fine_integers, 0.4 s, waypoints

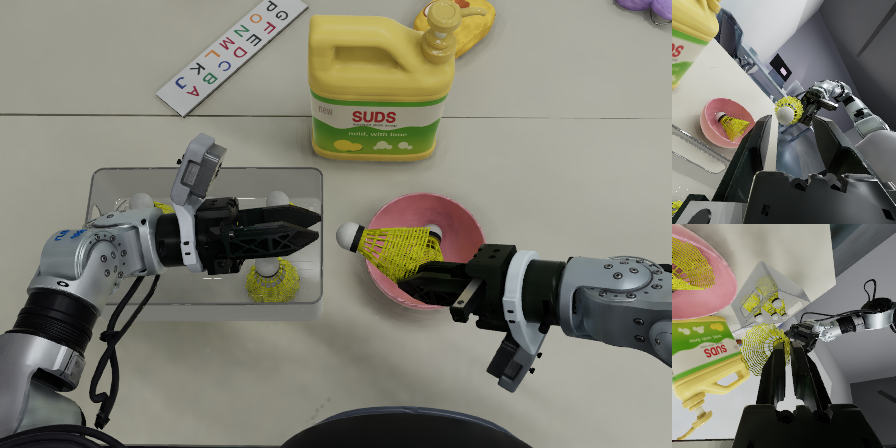R 263 -21 179, 19 83 -52, -74 47 48, 5. L 302 73 183, 13 -99 11, -65 0 76, 44. Camera 77 31 742, 38 3 -92, 8 -100 0
26277,-2110,17937,-8503,21829,10888,503,30228,7310,18340,14346,-4250,6733,4445

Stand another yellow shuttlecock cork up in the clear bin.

26584,-1921,18518,-8526,21603,10895,0,30001,6726,17495,13780,-3048,5622,4532
